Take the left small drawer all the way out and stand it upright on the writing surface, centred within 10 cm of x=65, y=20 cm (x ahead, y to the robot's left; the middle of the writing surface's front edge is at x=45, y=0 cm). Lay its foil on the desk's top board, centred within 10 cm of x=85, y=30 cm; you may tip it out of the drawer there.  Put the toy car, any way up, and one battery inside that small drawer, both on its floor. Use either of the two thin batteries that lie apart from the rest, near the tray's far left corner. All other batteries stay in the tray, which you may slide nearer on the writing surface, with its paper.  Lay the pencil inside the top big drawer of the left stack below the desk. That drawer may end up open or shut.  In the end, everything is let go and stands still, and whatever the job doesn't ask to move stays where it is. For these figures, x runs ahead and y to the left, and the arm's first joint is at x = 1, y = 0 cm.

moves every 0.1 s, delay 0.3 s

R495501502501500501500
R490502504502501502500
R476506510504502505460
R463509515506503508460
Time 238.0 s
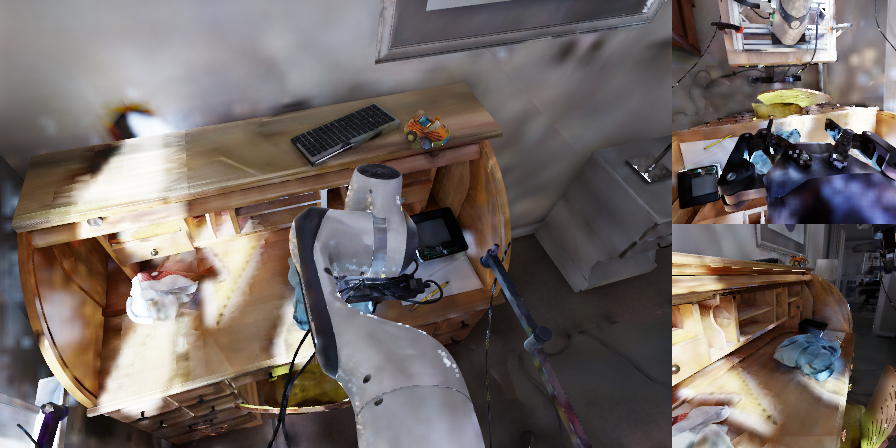C554 R512695330490596474403484481085e524613229

R464510514505503507463
R461511514506504507473
R459511516506504508483
R454512517507505509493
R465510513506504507500
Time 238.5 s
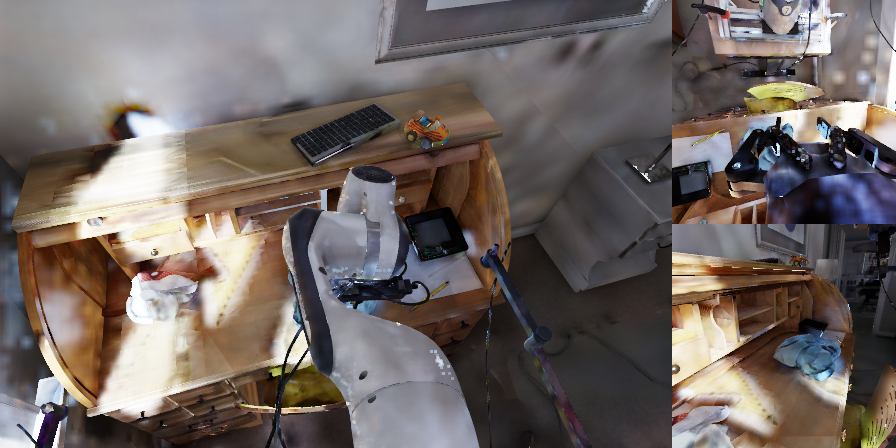C554 R504697333483596478404479481057e524613229

R464510513506505507500
R461510515506505508500
R455511517507505510500
R465509513506504507500
R464510513506505507500
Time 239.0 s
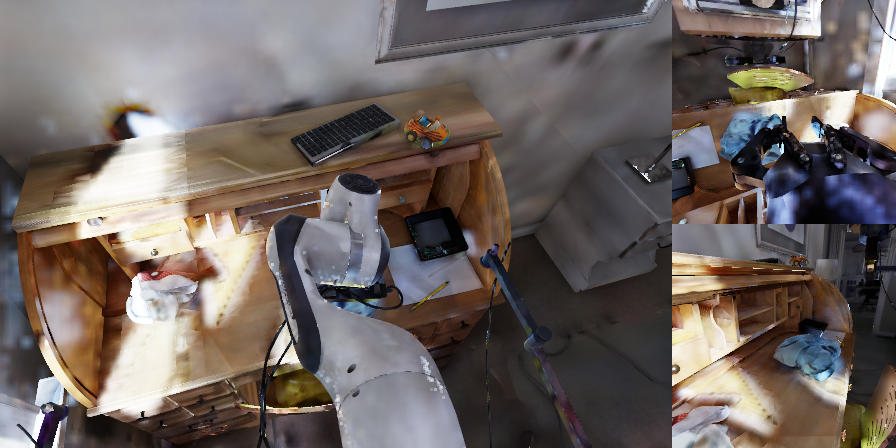C554 R491700338474595486406472482045e523613231

R462510515506505508500
R456510517507505510500
R465509513505504507500
R465510513506504507500
R462510515506504508500
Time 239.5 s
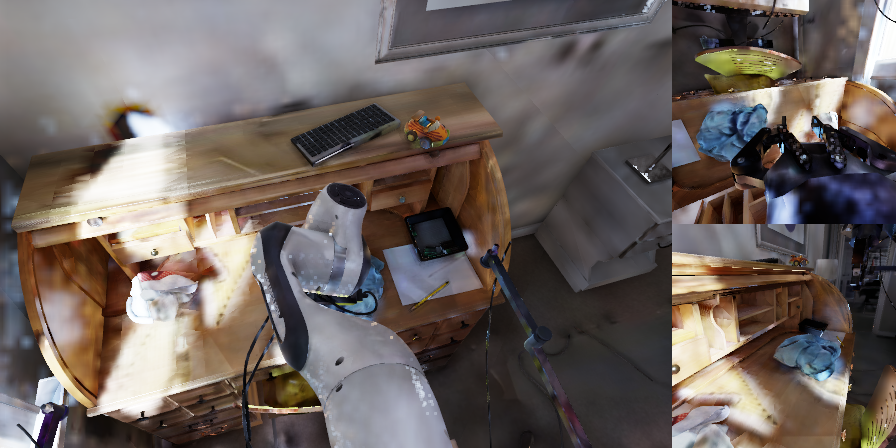C554 R477703344464593494409463483045e522613233

R457511517507504510500
R466509513506503507500
R466510514506502507500
R464510515507503508500
R458511518508503510500
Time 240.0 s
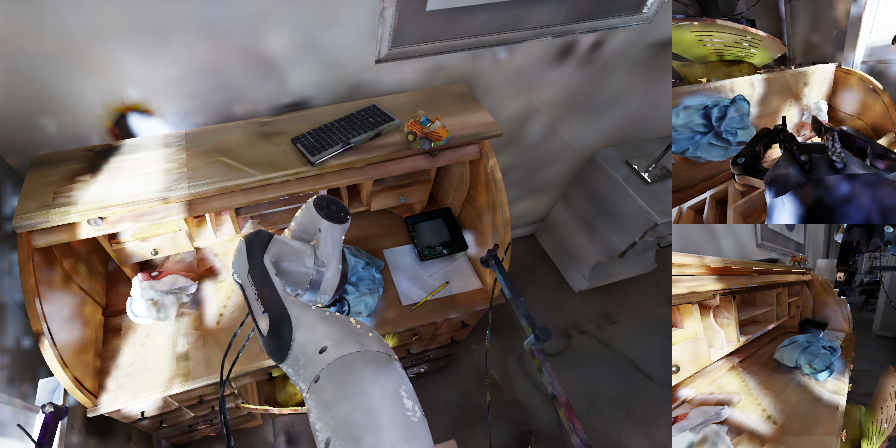C554 R463707349455589502412455485045e521613236

R468510513507502507500
R467511514507502507500
R465510516507502507500
R459511518508503509500
R467509515507502507500
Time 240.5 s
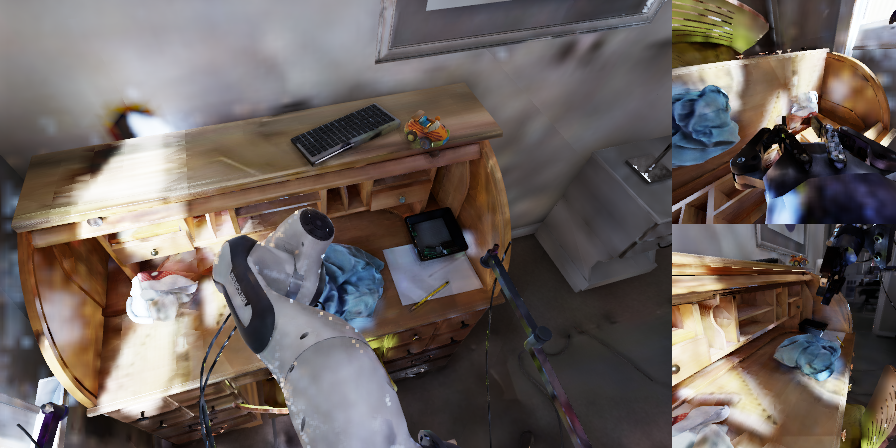C554 R450710354446584510416448485045e517613241

R466510517507502506500
R463509521507502506500
R458510524507503507500
R466508520506502505500
R465511522506502505500
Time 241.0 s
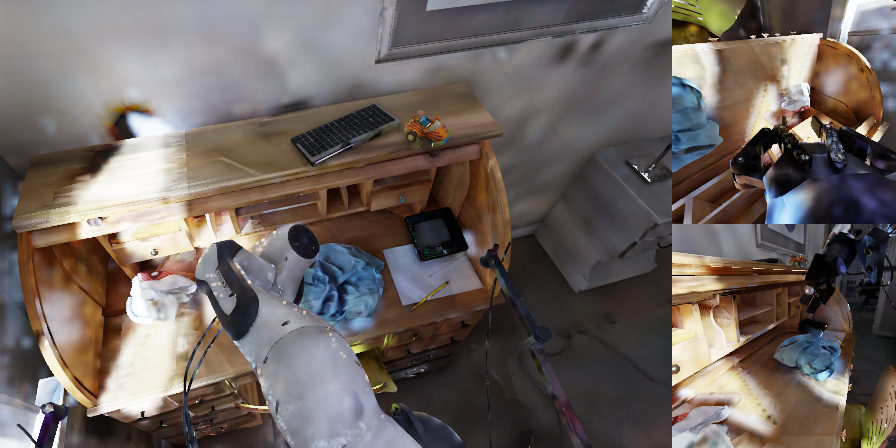C554 R438713357440578517420442484045e514614246

R463512524506502505500
R458512527506502505500
R467511523505501503500
R466513524505501503500
R464514526505501503500
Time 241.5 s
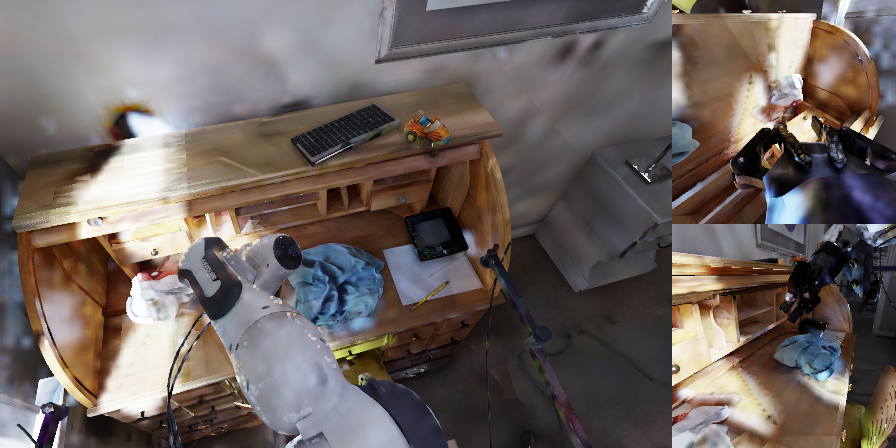C554 R424717363434571523425436483045e507617254

R460515529505502503500
R467512524504502502500
R466514525503501501500
R464516527503501501500
R460517530503501501500
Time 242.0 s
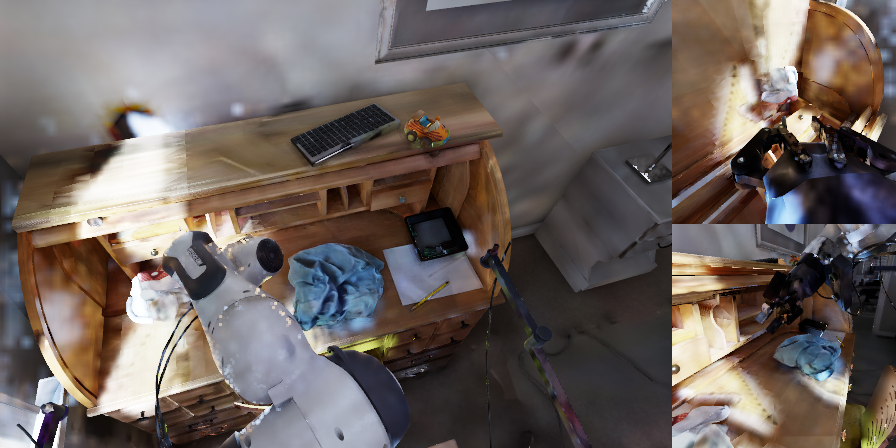C554 R412721369431568526428434481045e499621263

R468514526503502501500
R467516526503502500500
R465517528
R462517529
R467515525
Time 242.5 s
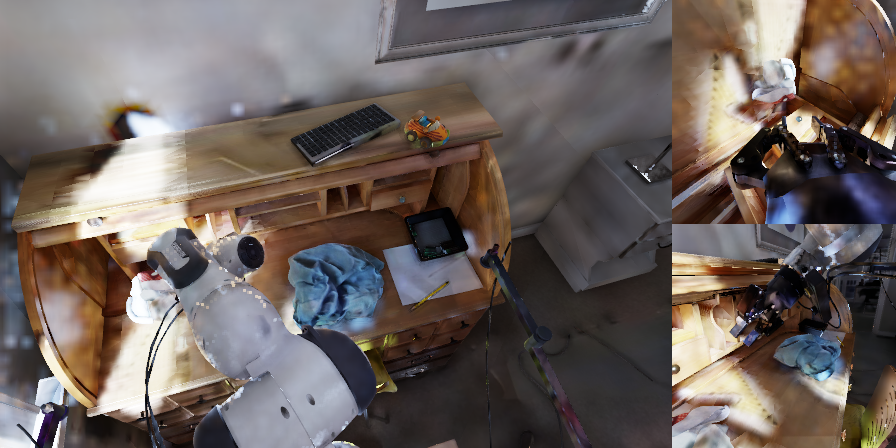C554 R401727376430567527428433480045e491628272

R471514524
R475512521
R478510520
R480508518
R483507516
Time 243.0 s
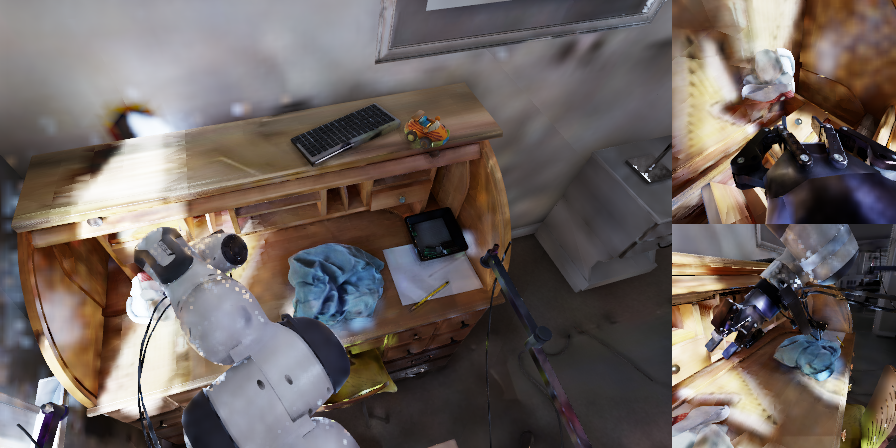C554 R390733382430566528429433479045e484635278

R486506514
R490504511
R491504510
R491503510
R491504510
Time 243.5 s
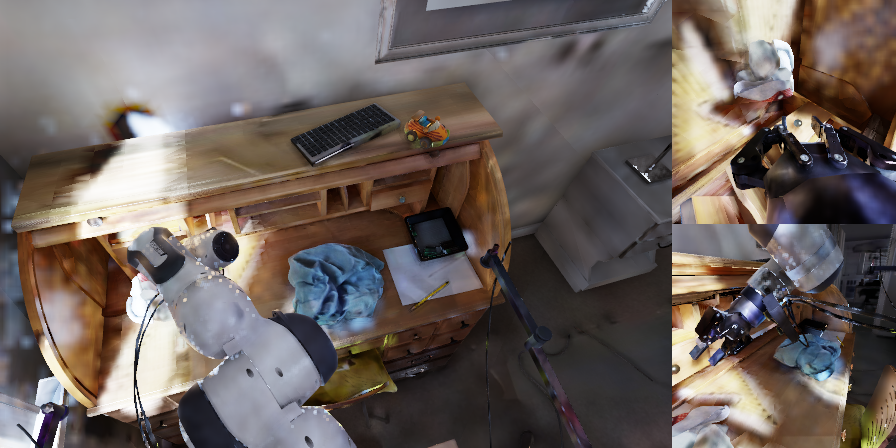C554 R384735386430566528429433479045e481641282

R491504510
R493504509
R496503508
R497502507
R499501506
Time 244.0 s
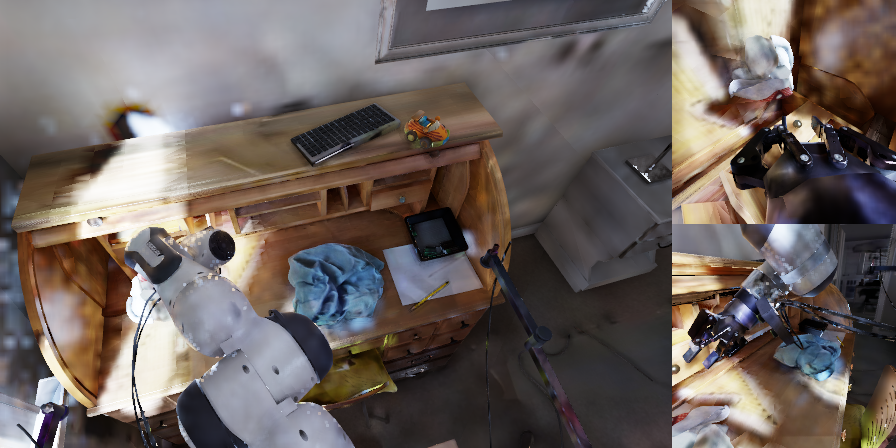C554 R382736387430565528429433479045e479643283

R499500505
R499500505
R499500505
R499501504
R500501504
R500501504
R500501504
R500501504
R500501504
R499501504
R499501503
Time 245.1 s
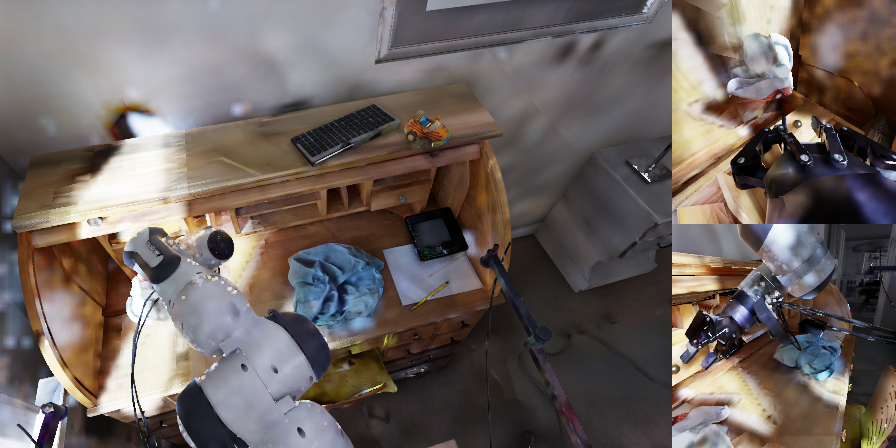C554 R381737388430565528429432479045e479644284

R499500502
hold
hold
hold
R499501502
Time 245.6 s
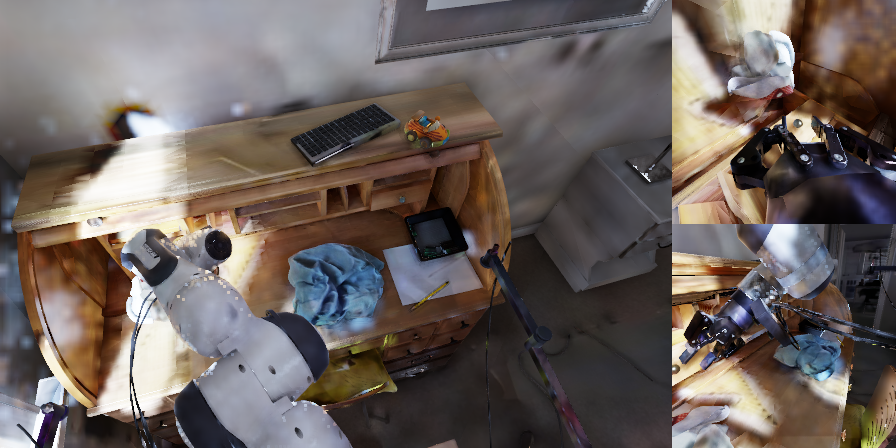C554 R381737389431566529428433480045e478644284

R497502503
R493504506500499500500
R489506509
R484509513
R481511515499498501500
R480511515
R480511515499497501500
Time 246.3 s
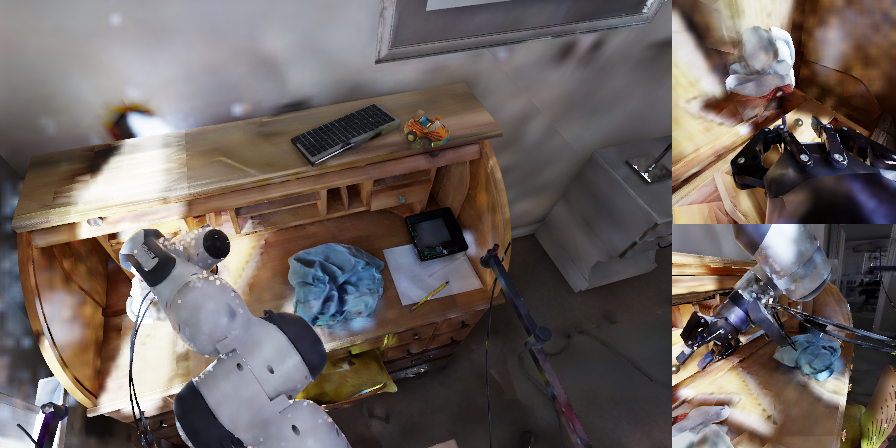C554 R379738391431566530428434480045e477646285

R484508512499497501500
R487505509499497501500
R492503505498497502500
R495501502498497502500
R497500500498498501460
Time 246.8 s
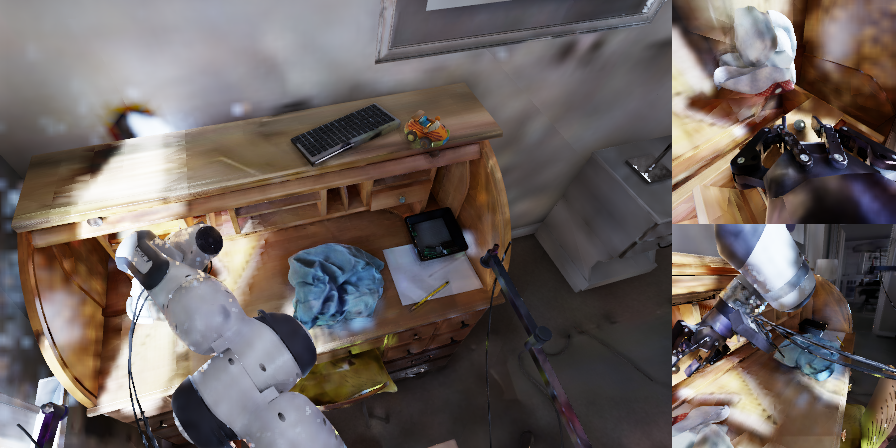C554 R374741395431566530427435479045e473653288

R498499499498498501460
R499499499498498501460
R499499499498498501468
R499499499498498501478
R500499500499498501478
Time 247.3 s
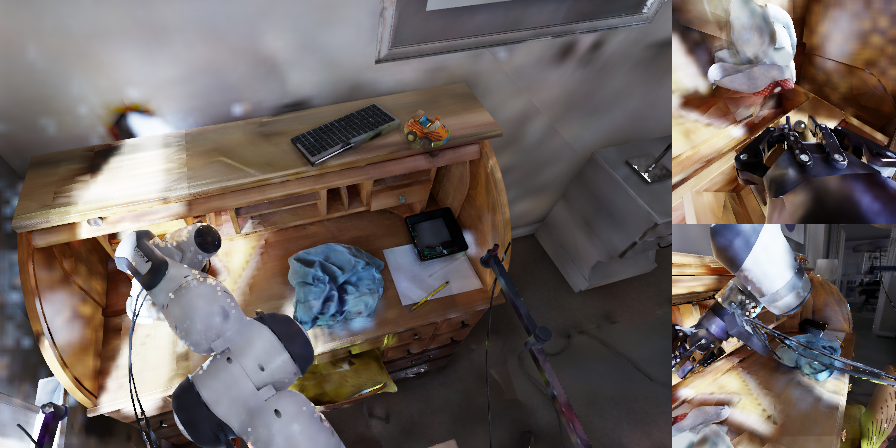C554 R372742397431566529428434478027e472656288

R500499500499498501478
hold
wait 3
R500499497
R501499495
R503499488
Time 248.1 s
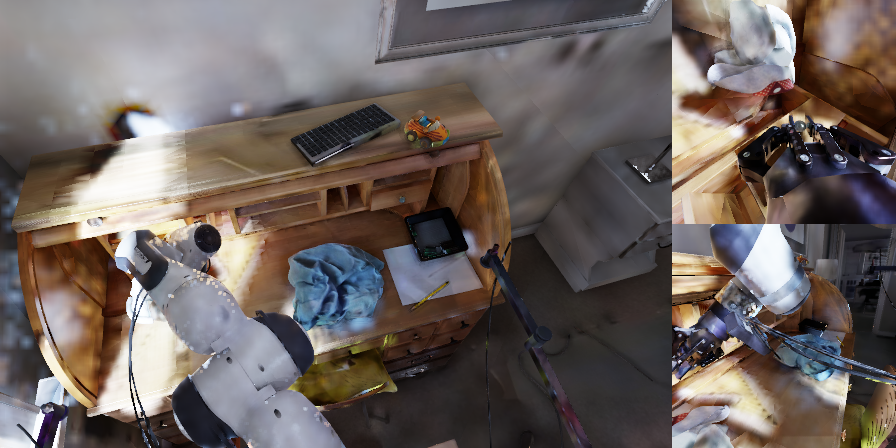C554 R372742396431566529428434478022e472656288

R504499480
R507499470499500501490
R510499460
R510499462
R513499460
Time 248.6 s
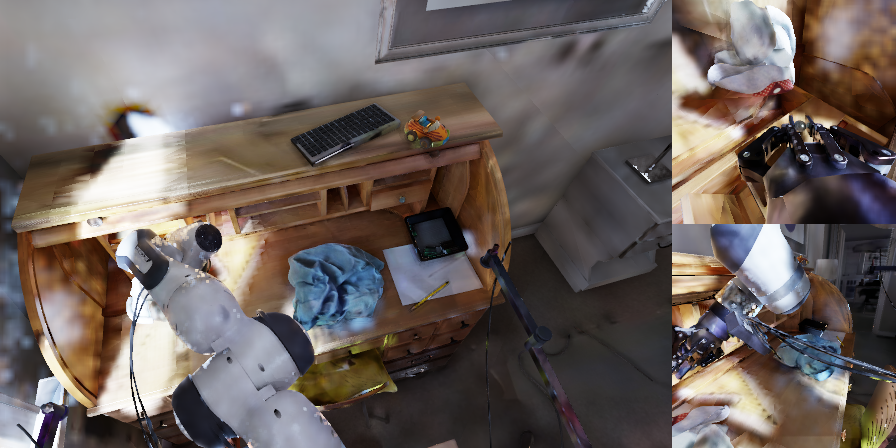C554 R372742396430566528428434478022e472655288

R514499462500501499490
R515498464
R515498469
R515497472
R514497475
